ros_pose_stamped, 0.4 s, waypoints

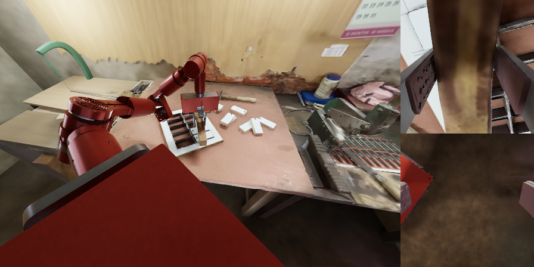R 369 -404 144, 22 4 -97, 61 -79 10, 94. L 440 396 97, 0 1 -100, -81 58 0, 45. Base. Head 46 47. Camera 95 42 559, 48 48 -74, 71 -70 1
right_pose: {position: {x: 0.3687, y: -0.4036, z: 0.1436}, orientation: {x: 0.938, y: 0.327, z: 0.112, w: 0.015}}
right_gripper: {position: 0.0939}
left_pose: {position: {x: 0.4396, y: 0.3956, z: 0.0966}, orientation: {x: -0.456, y: 0.890, z: 0.003, w: 0.001}}
left_gripper: {position: 0.0453}
base: {forward: 0.0000, left: 0.0000, turn_left: 0.000}
head: {pan: 0.798, tilt: 0.820}

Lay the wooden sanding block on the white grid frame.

right_pose: {position: {x: 0.3686, y: -0.4036, z: 0.1437}, orientation: {x: 0.938, y: 0.327, z: 0.112, w: 0.015}}
left_pose: {position: {x: 0.4151, y: 0.5094, z: 0.0950}, orientation: {x: -0.412, y: 0.911, z: 0.001, w: 0.001}}
left_gripper: {position: 0.0001}
base: {forward: 0.0000, left: 0.0000, turn_left: 0.001}
head: {pan: 0.796, tilt: 0.817}
